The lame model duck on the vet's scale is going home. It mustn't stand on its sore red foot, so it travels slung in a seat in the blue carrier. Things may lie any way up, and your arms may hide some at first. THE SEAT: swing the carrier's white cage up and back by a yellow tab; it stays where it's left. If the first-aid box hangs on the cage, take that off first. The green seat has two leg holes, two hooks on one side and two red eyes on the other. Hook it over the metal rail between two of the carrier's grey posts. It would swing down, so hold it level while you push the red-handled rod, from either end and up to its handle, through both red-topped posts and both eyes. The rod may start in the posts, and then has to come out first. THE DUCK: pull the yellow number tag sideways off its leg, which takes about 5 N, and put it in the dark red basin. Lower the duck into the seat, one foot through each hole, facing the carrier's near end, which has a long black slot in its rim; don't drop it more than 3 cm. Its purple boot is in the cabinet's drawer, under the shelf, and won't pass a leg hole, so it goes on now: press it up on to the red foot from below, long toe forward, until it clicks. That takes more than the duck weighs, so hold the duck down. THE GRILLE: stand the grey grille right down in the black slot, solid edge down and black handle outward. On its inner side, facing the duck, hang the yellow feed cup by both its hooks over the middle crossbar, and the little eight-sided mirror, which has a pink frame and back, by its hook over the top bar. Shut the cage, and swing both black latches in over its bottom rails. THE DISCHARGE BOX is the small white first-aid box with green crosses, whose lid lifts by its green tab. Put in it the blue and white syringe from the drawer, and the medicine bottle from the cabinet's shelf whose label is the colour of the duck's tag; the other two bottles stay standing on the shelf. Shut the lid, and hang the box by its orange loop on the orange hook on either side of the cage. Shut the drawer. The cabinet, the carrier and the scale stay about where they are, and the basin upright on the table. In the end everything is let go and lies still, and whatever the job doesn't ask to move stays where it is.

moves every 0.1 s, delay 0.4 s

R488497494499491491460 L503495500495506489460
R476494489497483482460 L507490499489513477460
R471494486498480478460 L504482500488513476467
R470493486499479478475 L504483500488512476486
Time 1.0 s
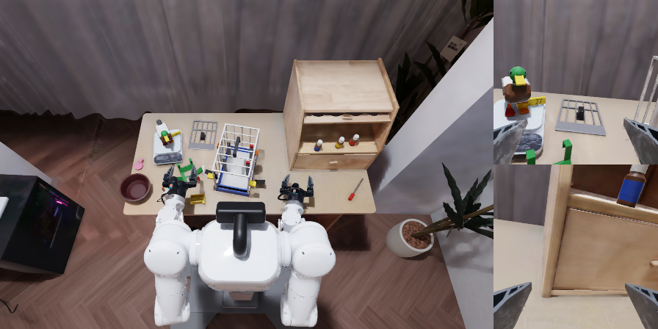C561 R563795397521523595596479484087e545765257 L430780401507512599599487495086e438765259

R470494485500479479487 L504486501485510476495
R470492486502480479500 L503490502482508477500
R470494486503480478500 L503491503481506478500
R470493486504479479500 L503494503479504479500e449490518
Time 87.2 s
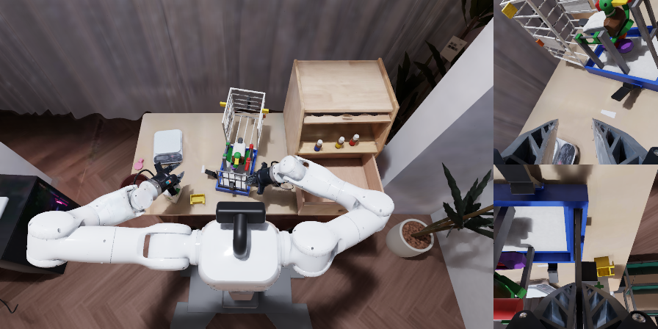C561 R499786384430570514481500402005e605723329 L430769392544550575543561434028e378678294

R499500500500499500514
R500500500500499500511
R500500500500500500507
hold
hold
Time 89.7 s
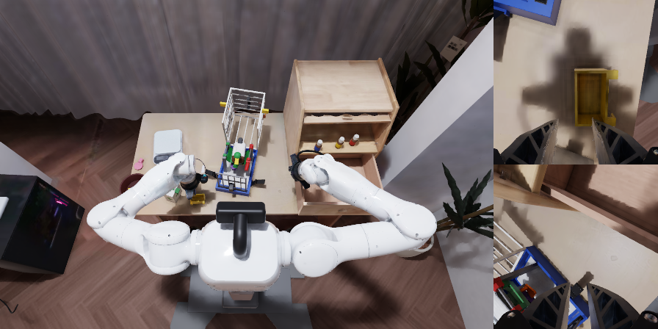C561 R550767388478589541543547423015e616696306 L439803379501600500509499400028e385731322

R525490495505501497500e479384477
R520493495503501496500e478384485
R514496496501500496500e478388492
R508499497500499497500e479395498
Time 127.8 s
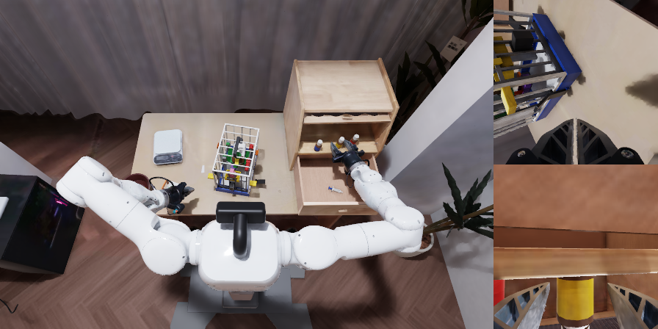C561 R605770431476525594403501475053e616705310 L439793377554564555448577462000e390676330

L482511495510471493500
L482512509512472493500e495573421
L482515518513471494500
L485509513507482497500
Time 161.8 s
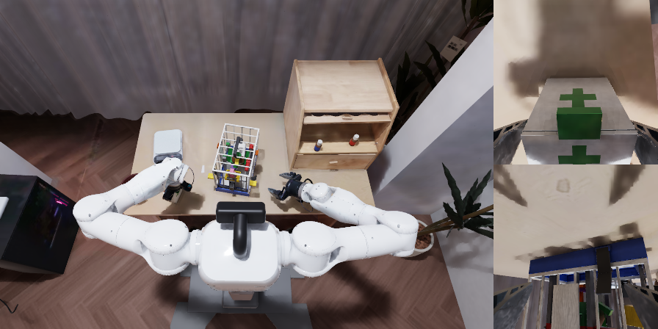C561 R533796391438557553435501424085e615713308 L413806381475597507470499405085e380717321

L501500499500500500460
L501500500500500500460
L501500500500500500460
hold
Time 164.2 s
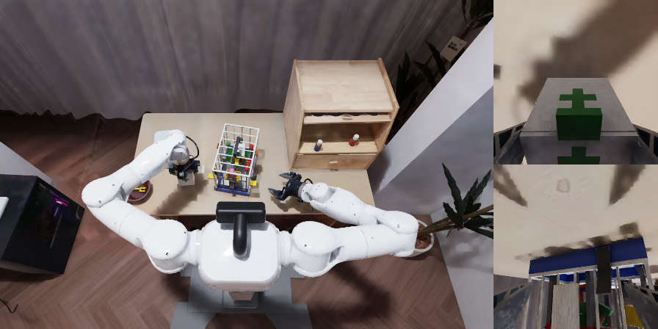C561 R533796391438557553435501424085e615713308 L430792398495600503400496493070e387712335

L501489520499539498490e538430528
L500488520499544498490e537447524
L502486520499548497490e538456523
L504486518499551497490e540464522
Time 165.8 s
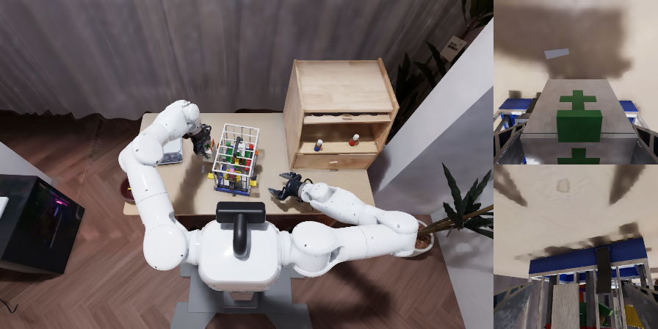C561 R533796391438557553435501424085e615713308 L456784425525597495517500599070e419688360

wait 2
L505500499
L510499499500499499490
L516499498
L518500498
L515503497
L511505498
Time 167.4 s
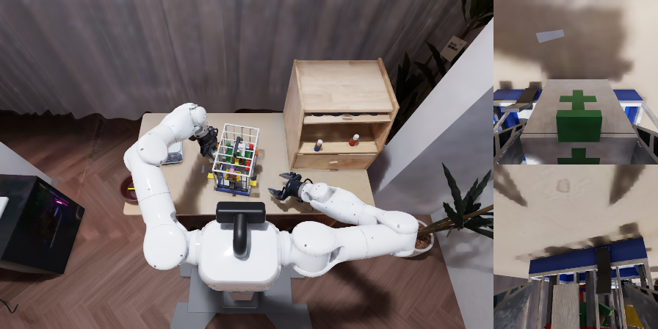C561 R533796391438557553435501424085e615713308 L463788425526596496517500599070e422689361

L500500499500500500514
hold
hold
hold
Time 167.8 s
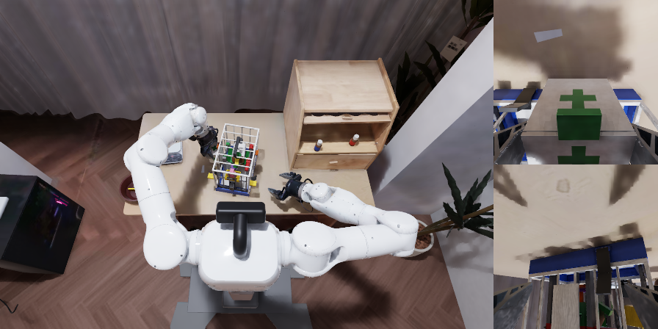C561 R533796391438557553435501424085e615713308 L463788425527596496517499599078e422689361

hold
L496486501
L492471501
L489462503
L489463502
L476467502
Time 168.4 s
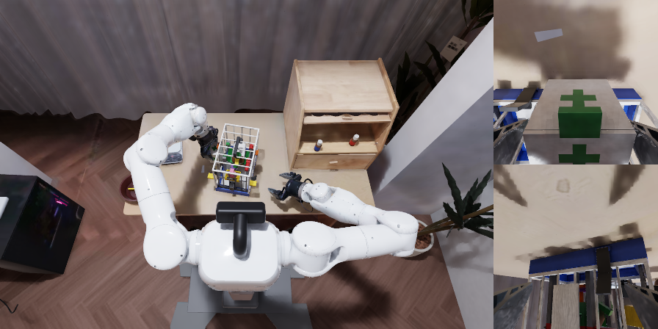C561 R533796391438557553435501424085e615713308 L463788425527596496517499599085e422689361

L463470501
L456472502
L458471503
L475482503
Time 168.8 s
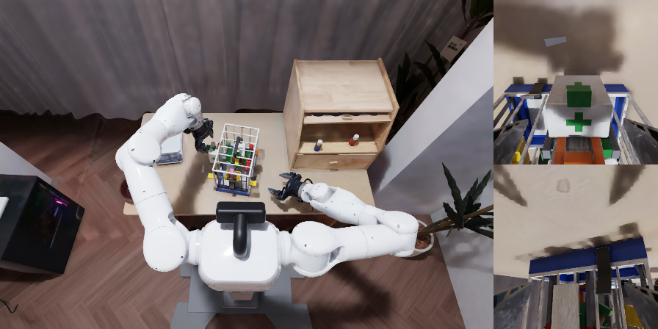C561 R533796391438557553435501424085e615713308 L458773425527596496517499599085e418682358

L492494502
hold
hold
hold
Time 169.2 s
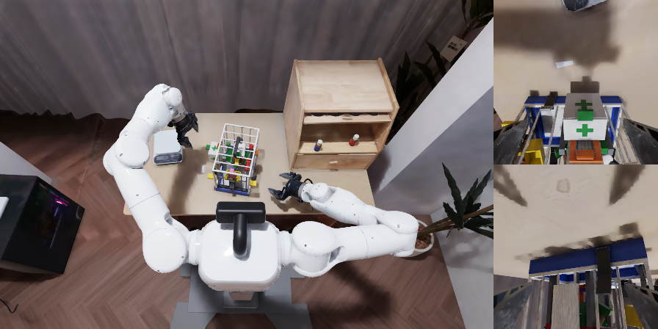C561 R533796391438557553435501424085e615713308 L442762426527596496517499599085e412678354

hold
hold
hold
hold
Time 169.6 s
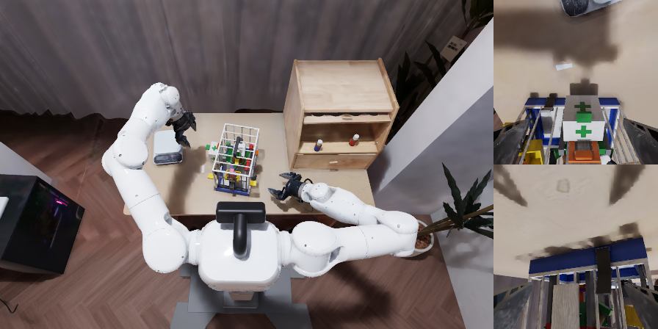C561 R533796391438557553435501424085e615713308 L441762426527596496517499599085e412678353

hold
hold
hold
hold
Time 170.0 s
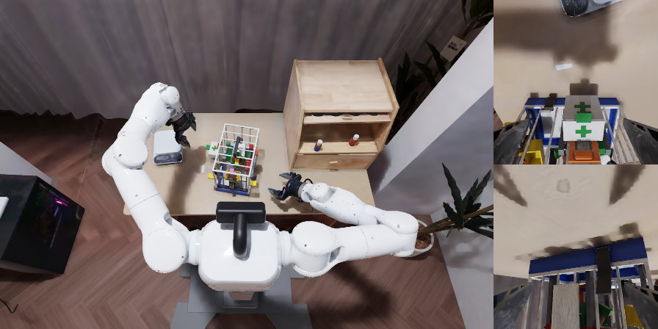C561 R533796391438557553435501424085e615713308 L441761426527596496517499599085e412678353

hold
hold
hold
hold
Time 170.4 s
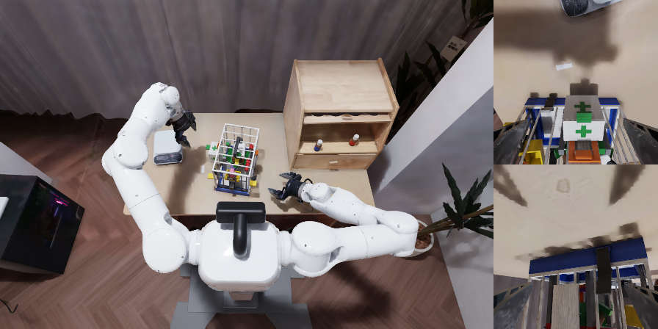C561 R533796391438557553435501424085e615713308 L441761426527596496517499599085e412678353

done
